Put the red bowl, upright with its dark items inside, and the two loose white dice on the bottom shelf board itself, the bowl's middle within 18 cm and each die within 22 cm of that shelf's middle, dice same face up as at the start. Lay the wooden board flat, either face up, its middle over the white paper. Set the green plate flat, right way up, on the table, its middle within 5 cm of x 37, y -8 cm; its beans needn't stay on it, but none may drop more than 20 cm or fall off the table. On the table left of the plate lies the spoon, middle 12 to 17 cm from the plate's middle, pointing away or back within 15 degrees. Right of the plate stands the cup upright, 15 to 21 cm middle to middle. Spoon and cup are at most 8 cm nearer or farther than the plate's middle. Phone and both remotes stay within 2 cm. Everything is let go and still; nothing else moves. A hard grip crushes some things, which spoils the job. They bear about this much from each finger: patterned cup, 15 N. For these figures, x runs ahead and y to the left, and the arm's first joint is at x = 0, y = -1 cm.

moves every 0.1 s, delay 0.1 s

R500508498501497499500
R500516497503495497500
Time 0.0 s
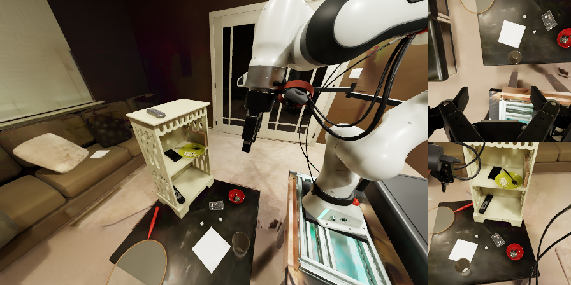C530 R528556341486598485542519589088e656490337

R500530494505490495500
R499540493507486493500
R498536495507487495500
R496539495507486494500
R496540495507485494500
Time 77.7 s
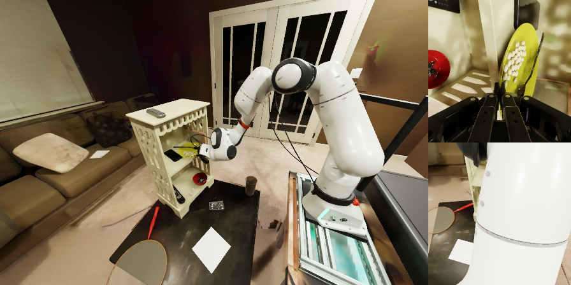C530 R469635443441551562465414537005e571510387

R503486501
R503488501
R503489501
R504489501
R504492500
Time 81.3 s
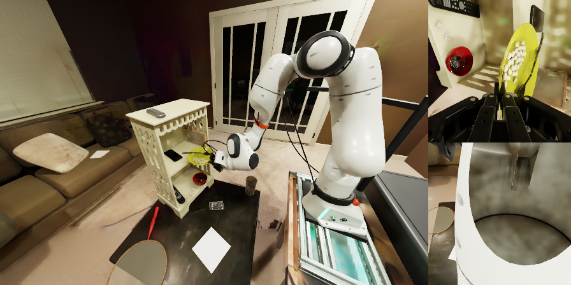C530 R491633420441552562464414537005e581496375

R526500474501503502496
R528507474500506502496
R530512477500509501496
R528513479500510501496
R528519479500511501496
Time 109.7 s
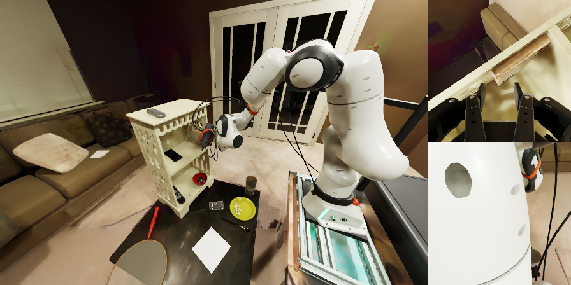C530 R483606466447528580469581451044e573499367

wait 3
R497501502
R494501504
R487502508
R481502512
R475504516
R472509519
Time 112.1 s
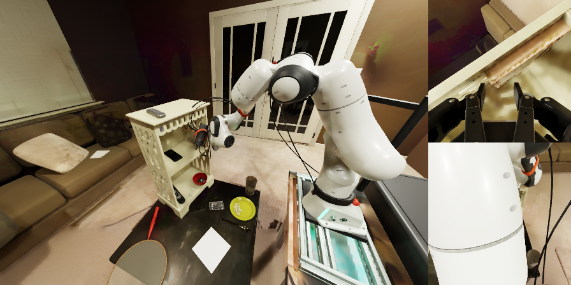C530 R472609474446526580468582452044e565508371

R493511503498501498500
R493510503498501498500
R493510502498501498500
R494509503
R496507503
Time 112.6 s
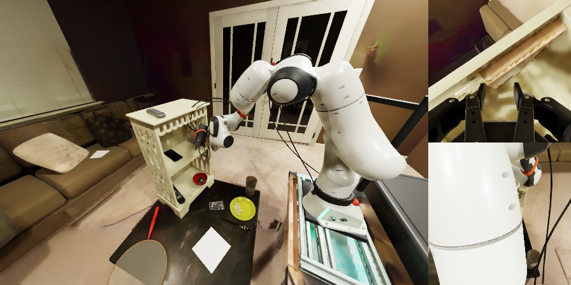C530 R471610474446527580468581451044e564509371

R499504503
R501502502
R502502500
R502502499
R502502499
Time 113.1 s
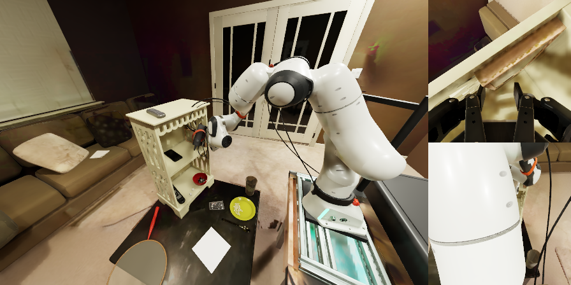C530 R470611475447528580469581451044e563511372

R502502499
R502502499
R502502499
R502502499
R502502499
R502502499
R501502497
R500502496
R498502492
R496502489
R494503485
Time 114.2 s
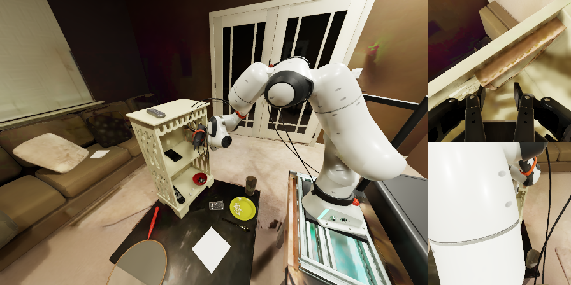C530 R470611475447528580469581451044e562511371

R493503483
R494503485
R495503486
R496502487
R498502489
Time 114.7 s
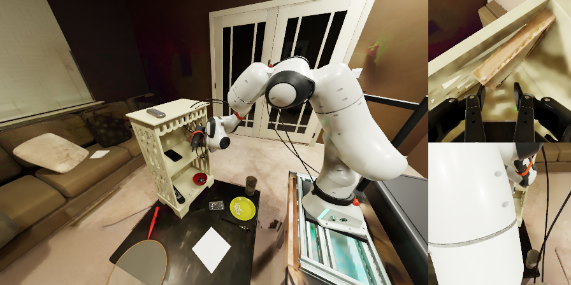C530 R467611471447529580469581451045e562511370

R498499490
R499497491
R500495492
R500493493
R501493495
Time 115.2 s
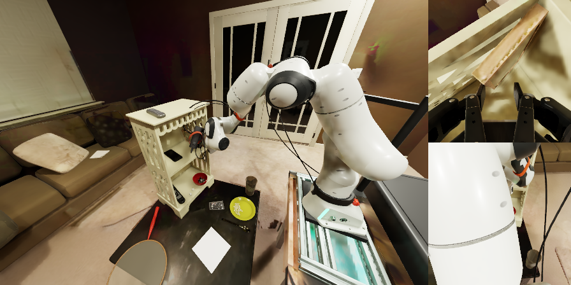C530 R466611469447529580469581450044e562511369

R502493496
R502493497
R502493497
R502493497
R502493497
R502493497
R502493498
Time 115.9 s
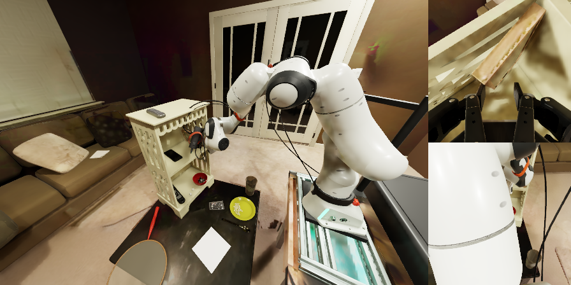C530 R466612468447529580470581450044e562511368

R501493499
R500493500
R499494501
R498496501
R498497502
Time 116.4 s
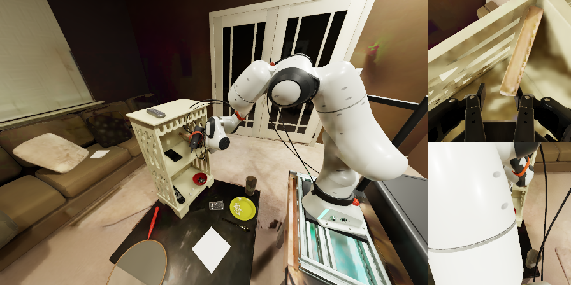C530 R467610467447530580469581450044e563509368

R498498502
R499499501
hold
hold
hold
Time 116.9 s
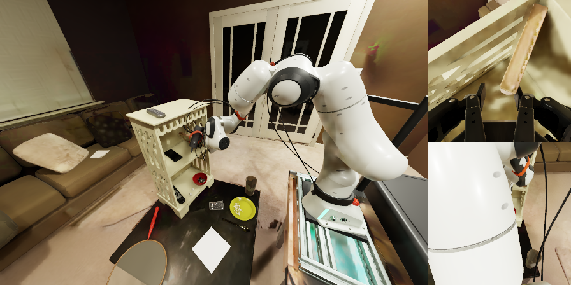C530 R467610468447528580469581451044e563509368

hold
R499503499
R499506499
R499511499
R498516499
R498521499
R498525500
R498528501
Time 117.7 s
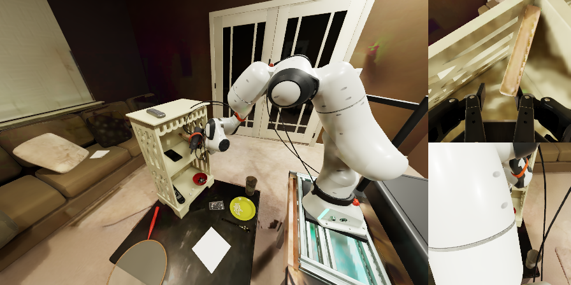C530 R466612466447528580469582451044e562510368

R498529502
R497528503
R497526504
R496522505
R495518506
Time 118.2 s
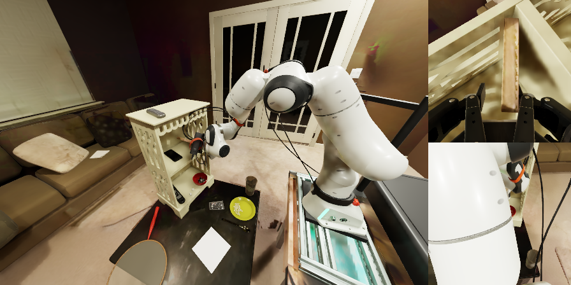C530 R467620465447528580470582451044e559513368

R495513507
R494509507
R494507507
R495506507
R495506507498500502460
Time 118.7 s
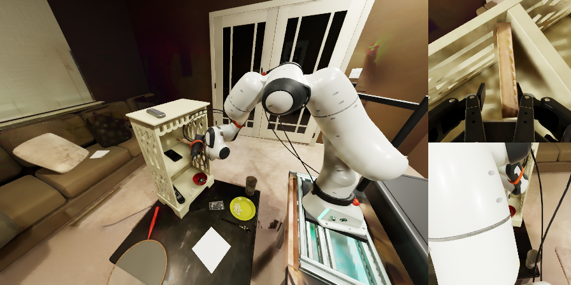C530 R467622464447528580471582451044e558515368

R495506507498500502460
R495506507498500502460
R497506506499500501468
R498505503499500500478
R500502503500499499481
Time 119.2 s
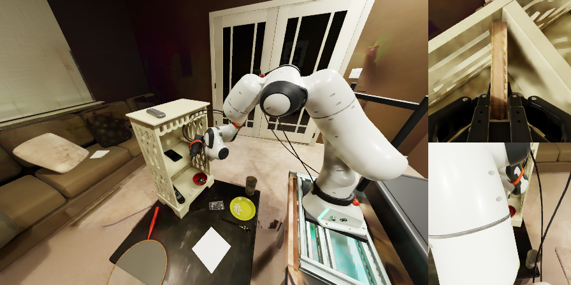C530 R465623465447528580468581451019e557517369

R502502502499500499481
R502502502499500499481
R503502502
R503502502
R503502501
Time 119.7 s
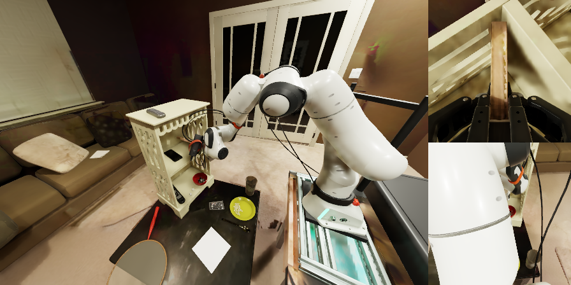C530 R465623466447528580468581451019e557517369

R503502501
R502500500
R502498499
R501494497
R500490495
R499486493
R498482491
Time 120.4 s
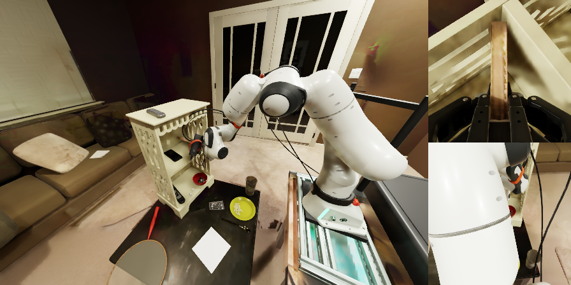C530 R465623466447528580468581450019e557517369

R497480489
R496479488
R496480489
R497481489
R497482490
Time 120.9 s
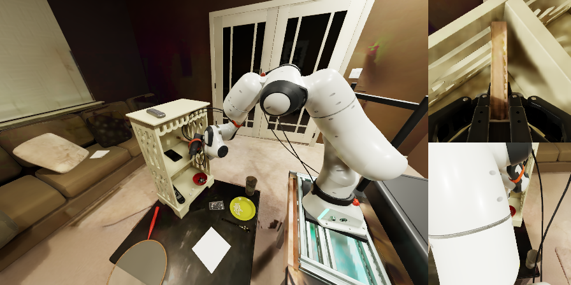C530 R464622466447530579469580449019e557516369

R498483490
R498483490
R498483490
R498485490
R499490490
R502495493
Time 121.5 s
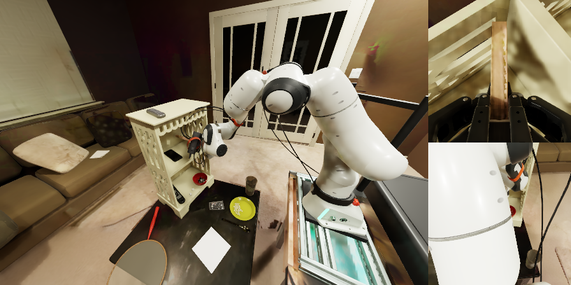C530 R463618464447529580469581450019e558514368

R504499497
R504501501
R502501502
R500500502
R498500501
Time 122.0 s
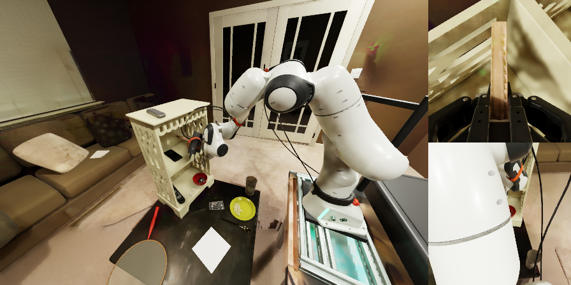C530 R464618463448530580469581450019e559513367

R497500501
R497499501
R497500501
R497499501
R497500501
R498500501
R498501501
R498501500
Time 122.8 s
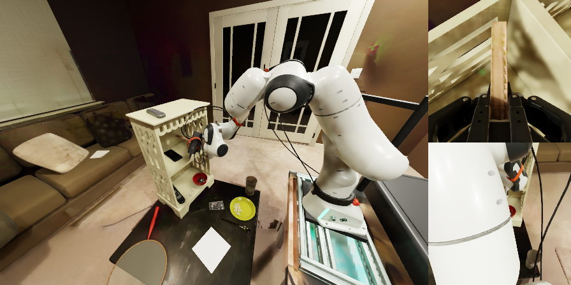C530 R464617463447529580469581450019e559513367

R498502500
R504501495
R510501491
R523501482
R534499474
R533497475
R537493471
R540490470
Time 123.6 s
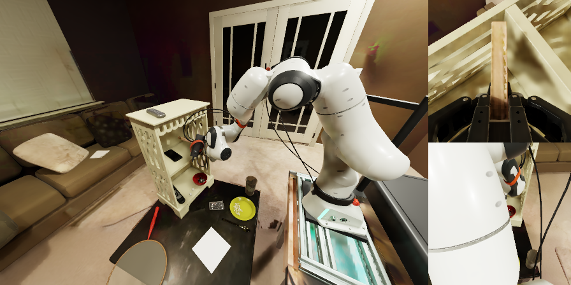C530 R470619458448529581469582451019e561510364

R540489471
R543489469
R544489467
R541490469
R542490467499497501490
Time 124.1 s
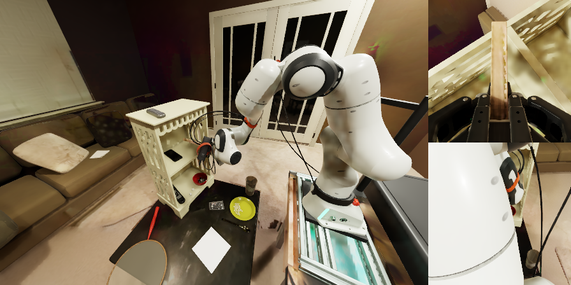C530 R482619449449529581469582451019e568502361

R543489466499497501490
R540489469499497502490
R541489468499497502490
R541489467500497502490
R538489469500497502490
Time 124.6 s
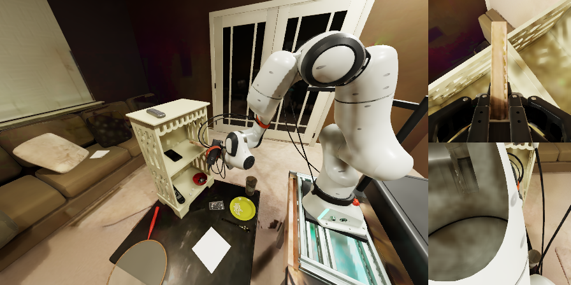C530 R495618439449529581469582451019e576496358

R537492466499498501490
R537494463
R531495468
R526502464500499499490
R520510461500500497490
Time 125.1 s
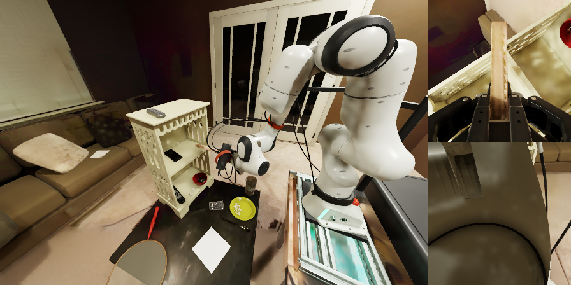C530 R506618428448529580470582451019e583491356

R514512464501500496490
R507518464502500495490
R502523466503500493490
R499530466503500492490
R498524476503500493490
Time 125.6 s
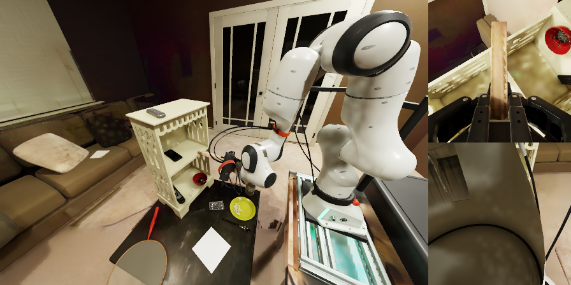C530 R510624415451532581474584452019e581492352

R495526476503500493490
R493528475503501493490
R492532470503501492490
R492526476503500494490
R492528475503500493490
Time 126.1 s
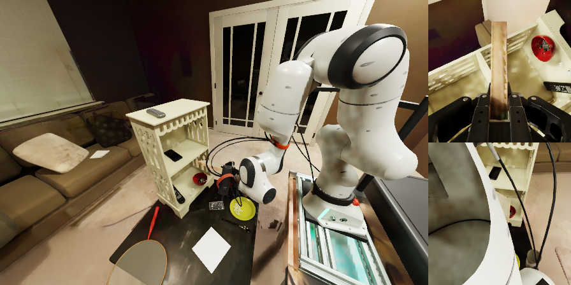C530 R510634404455534582481586453019e573497345

R492530475503500492490
R492533471503501491490
R492526477503500493490
R492528475503500493490
R492530474503500493490
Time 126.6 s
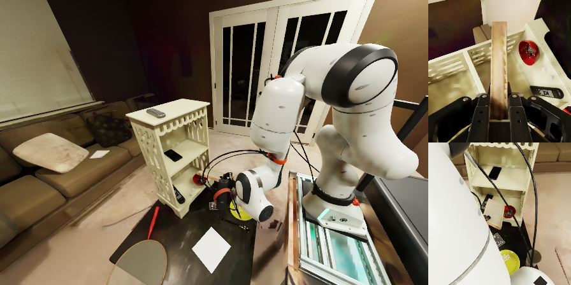C530 R508644394459537583488589455019e566504339

R492533470503501492490
R493526476503500494490
R493528475503500493490
R493530473503500492490
R492533470503501491490
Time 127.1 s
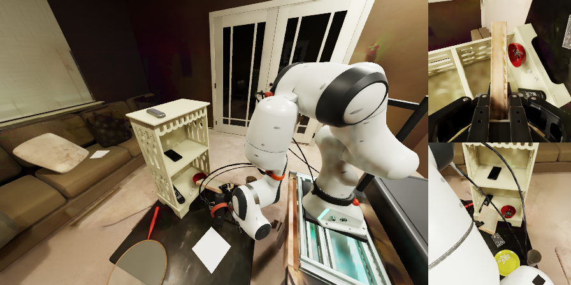C530 R507654384462538584495590457019e560512334

R493526476503500494490
R493527475503500494490
R493530473504500493490
R493533469504501491490
R493526476503500493490
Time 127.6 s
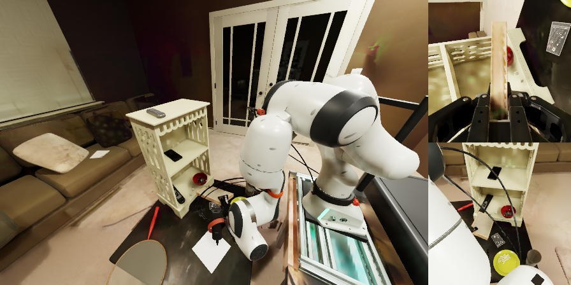C530 R505664374467540586503591459019e555521329

R493528475503500493490
R493530474503501493490
R493533469503501492490
R493527475503500493490
R493528474503500493490
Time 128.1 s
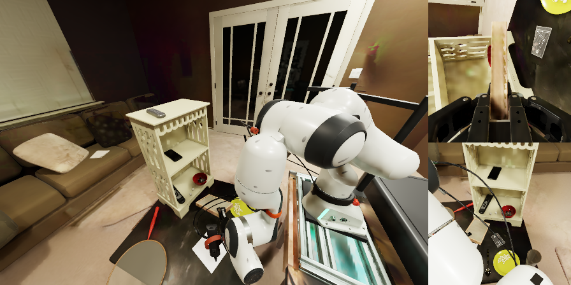C530 R503674363471541587510591460019e551531324

R493530473504501493490
R492533469504501492490
R493527475503501494490
R493529474503500493490
R493531473503501492490
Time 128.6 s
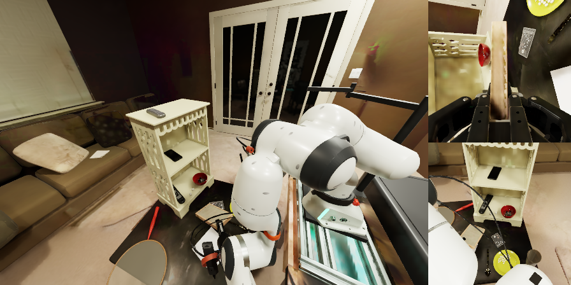C530 R502683353475541588518591462019e549543320

R492534469504501491490
R493527475503501494490
R493530475503500494490
R493533475503500493490
R493534475503501492490
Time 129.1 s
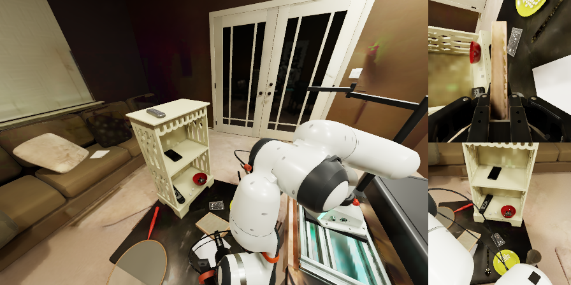C530 R500693344480542589525590464019e548555317

R493537478502501493490
R493537483501501493490
R493534488501501494490
R494530494501501496490
R495525497500500497490
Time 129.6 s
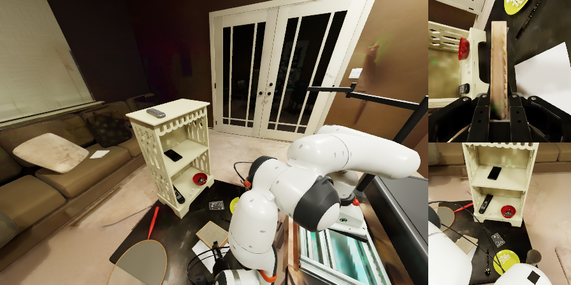C530 R499705337484543589532587463019e549568315

R496521499
R497516499
R496514499
R496513499
R497513499
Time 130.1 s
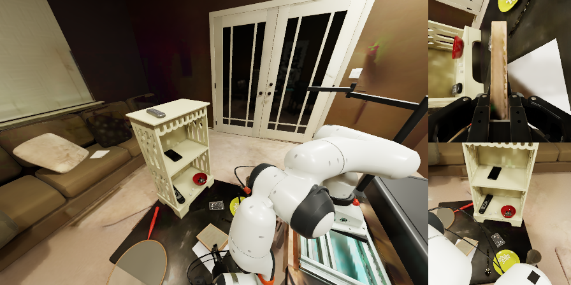C530 R499711337484544589533587463019e549575315

R497510499
R498509499
R498509499
R497507499
R498505499e504506495
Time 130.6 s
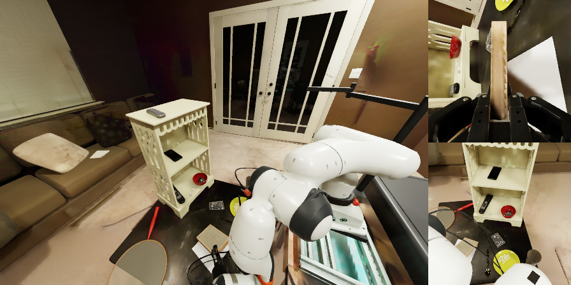C530 R498714337485544589533587463019e550578315

R498503499e504505495
R497502499
R497502498
R496503499
R497503500
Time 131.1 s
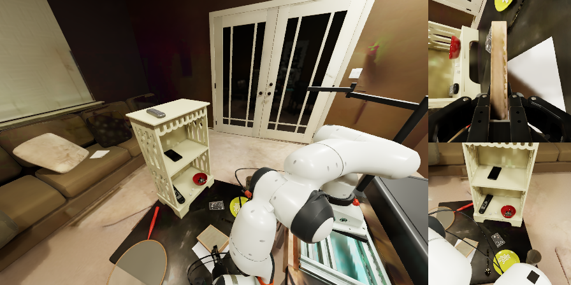C530 R498715336485543589534587463019e550579315

R498503500
R499503500
R499502499
hold
hold
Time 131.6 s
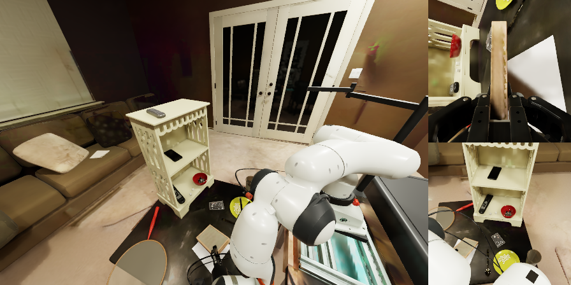C530 R498715336484543589534587464019e551580314

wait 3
R501503499498501500529
R502505498497502501529
R504510496495503502529
R505512495494504504521
R507516494493505506511
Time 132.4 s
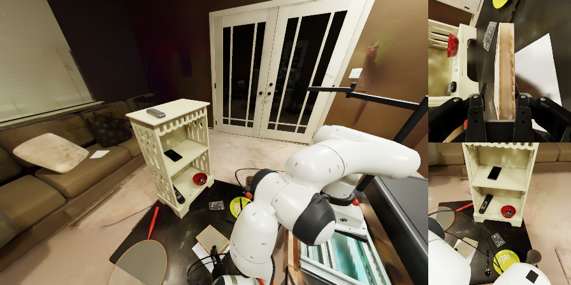C530 R498716335485545588534586462041e551580314

R508519494492506508500
R510521494491507509500
R510522494491508509500
R510522493491509509500
R510522493490509509500
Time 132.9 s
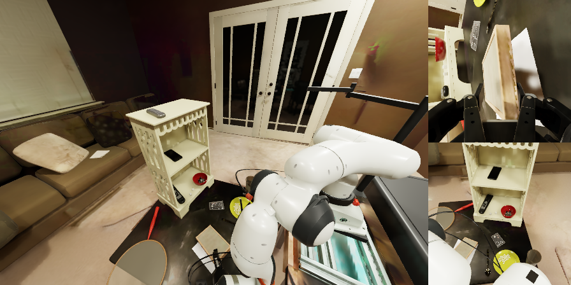C530 R500722332485552584524584452048e551581314

R510521491490509509500
R510519489491508508500e501505501
R509515486493507506500e503505498
R508511484495505505500
R506506482497504504500
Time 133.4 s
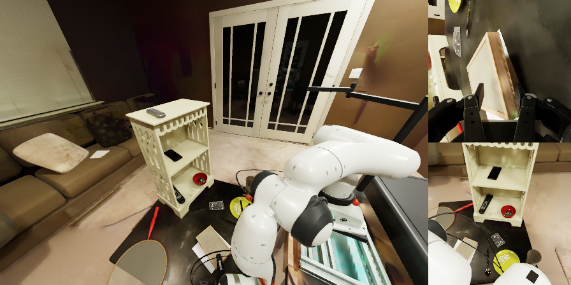C530 R503729328487559579514581442048e552583314

R506504480499503503500
R506501479499502503500
R506499479500502502500
R507489483500502502500
R507480487501503501500
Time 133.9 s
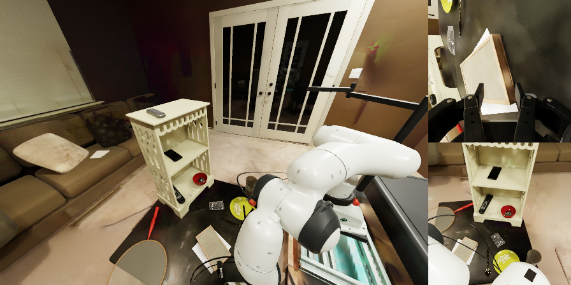C530 R503729320485561578513579440048e553583311

R507464492502503501500
R508450496502503501500e493450494
R512440495502503501500e493438493
R516434494502503501500
R522434488502502501500
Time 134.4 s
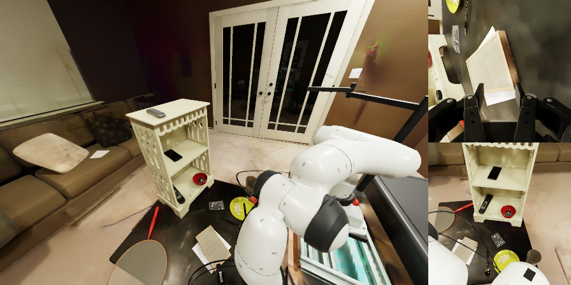C530 R502720315486562577512579439048e553575309

R529436482503502501500
R536441474503502501500
R540444468503502501500
R539449467
R537452468
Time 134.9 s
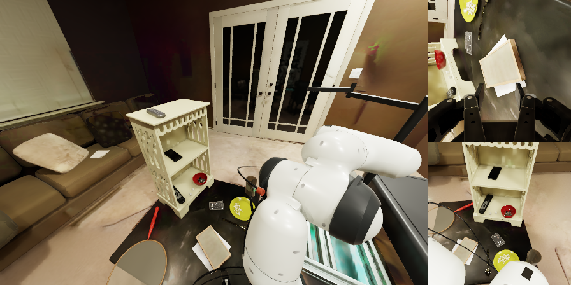C530 R509702304487562578511579439048e554559305

R530459477
R524465484
R517474495
R512482503
R509486507
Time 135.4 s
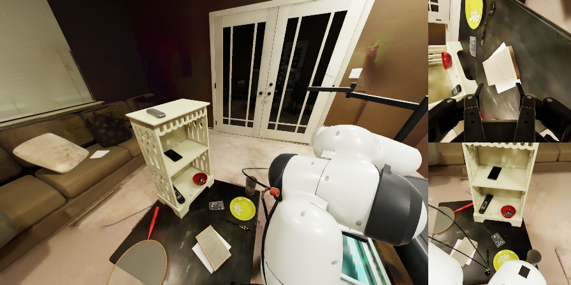C530 R517692293486561578512579440048e558551301

R508488508
R507489507
R507489507
R506490505
R504492503
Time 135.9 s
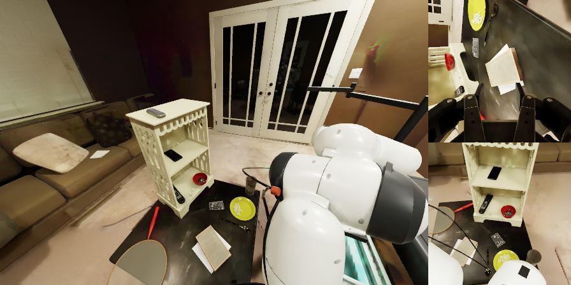C530 R518690294487560579510580441048e558550301

R502495502
hold
hold
R499502500
R498503499
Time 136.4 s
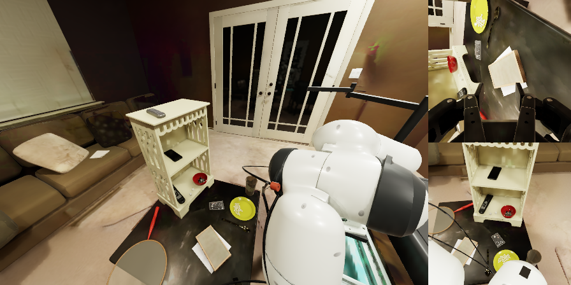C530 R519688295488560579509580441048e558548302

R498503498
R498503498
R498503498
R498503499
R498502499
R498503499
R498503499
R499503499
R499502499
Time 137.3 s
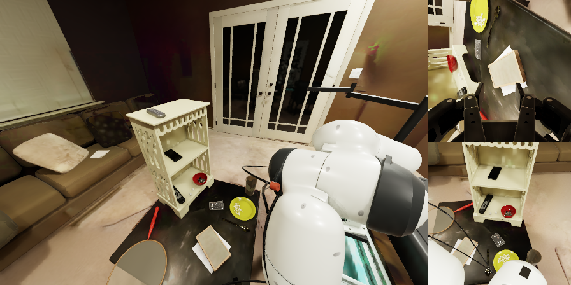C530 R519688295487560579510580441048e558548302

R499502498
R499501498
R499501498
hold
hold
hold
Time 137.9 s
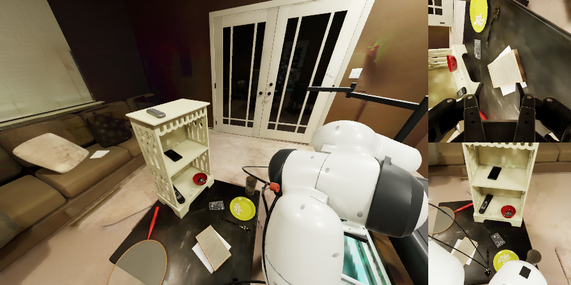C530 R519689295487560579510580441048e558549302

hold
hold
hold
hold
hold
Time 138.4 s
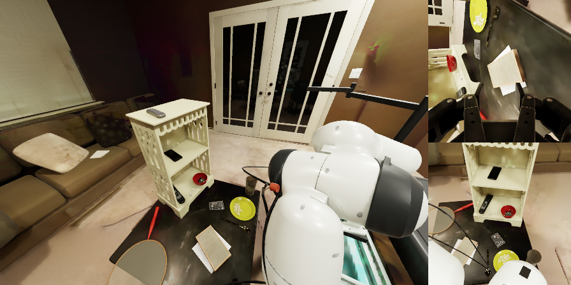C530 R519689295487560579510580441048e558549302

hold
hold
hold
hold
hold
